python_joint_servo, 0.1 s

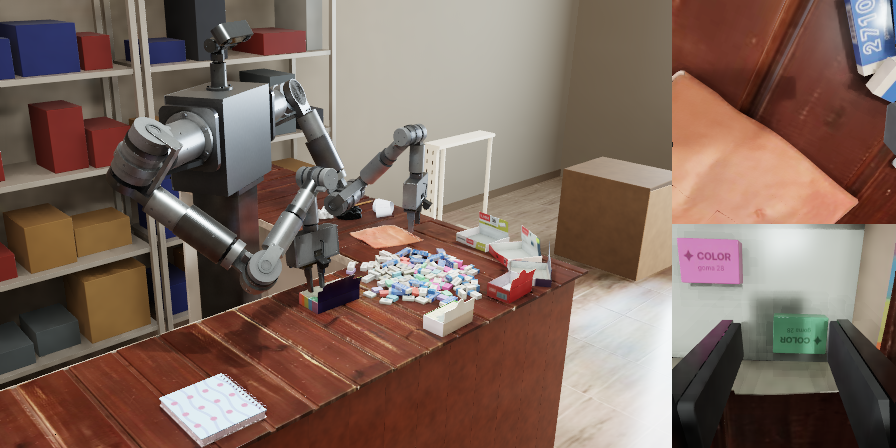R joints 145 -98 -141 -94 38 129 97, 300 -70 48, 12 -7 -99, -48 -88 0, 32. L joints -116 -88 105 -110 -13 135 -22, 454 411 79, 0 -2 -100, -1 -100 2, 80. Camera 934 -1681 858, -32 88 -34, 94 34 0
right.servo_j([2.529, -1.713, -2.466, -1.639, 0.666, 2.257, 1.686])
right.gripper.move(0.032)
left.servo_j([-2.032, -1.534, 1.835, -1.927, -0.233, 2.351, -0.380])
left.gripper.move(0.080)

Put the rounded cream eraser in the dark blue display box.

right.servo_j([2.639, -1.721, -2.448, -1.590, 0.772, 2.255, 1.579])
right.gripper.move(0.030)
left.servo_j([-2.037, -1.538, 1.837, -1.926, -0.232, 2.355, -0.383])
